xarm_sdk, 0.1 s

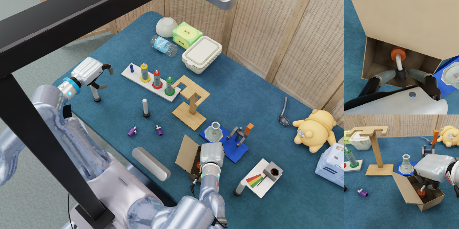R 328 -93 47, 8 -9 -99, 74 68 0, 23, tips 3 76 130, 5 123 138, -7 87 84, -25 86 81, -44 91 80. L 276 380 200, 48 -25 -84, 87 19 44, 42, tips -1 62 137, 1 126 145, 11 83 87, 29 84 82, 48 90 80. Camera -112 -302 1196, 38 34 -86, 67 -74 0
right.set_servo_cartesian([328.3, -93.5, 47.1, -180.0, 6.6, 132.6])
right.set_gripper_position(198)
right.move_thumb(2.9, 75.8, 130.4)
right.move_index(5.2, 123.1, 137.7)
right.move_middle(-6.9, 86.9, 83.8)
right.move_ring(-25.1, 86.3, 80.7)
right.move_little(-44.3, 91.0, 80.2)
left.set_servo_cartesian([275.6, 380.4, 199.6, 152.2, 18.0, 93.2])
left.set_gripper_position(363)
left.move_thumb(-0.6, 62.1, 136.9)
left.move_index(0.7, 126.2, 144.9)
left.move_middle(11.1, 82.6, 86.8)
left.move_ring(29.0, 83.6, 82.3)
left.move_little(47.7, 89.6, 79.8)

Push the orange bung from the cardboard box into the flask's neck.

right.set_servo_cartesian([328.2, -93.6, 46.3, -179.7, 7.0, 132.6])
right.set_gripper_position(0)
right.move_thumb(2.8, 77.7, 129.9)
right.move_index(5.3, 120.4, 136.7)
right.move_ring(-25.1, 86.3, 80.8)
left.set_servo_cartesian([275.7, 380.7, 199.7, 152.2, 17.9, 93.2])
left.set_gripper_position(346)
left.move_thumb(-0.6, 61.6, 136.9)
left.move_index(0.7, 126.8, 145.0)
